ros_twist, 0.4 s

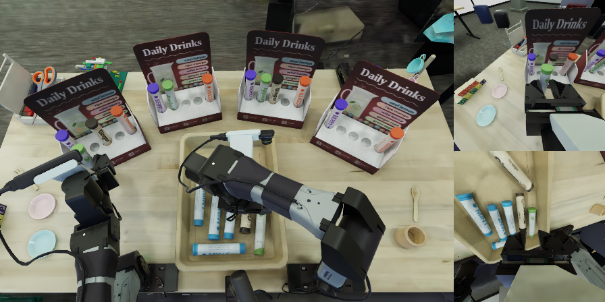R 157 -54 103, -2 -31 -95, -10 -95 31, 35. L 280 384 165, 79 48 -38, 51 -86 -3, 27. Camera -13 3 844, 43 1 -90, 0 -100 -2

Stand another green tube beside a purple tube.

right_twist: {linear: {x: -0.002, y: -0.004, z: -0.002}, angular: {x: -0.01, y: 0.02, z: 0.00}}
right_gripper: {position: 0.035}
left_twist: {linear: {x: 0.026, y: 0.008, z: -0.003}, angular: {x: 0.01, y: -0.01, z: 0.00}}
left_gripper: {position: 0.011}
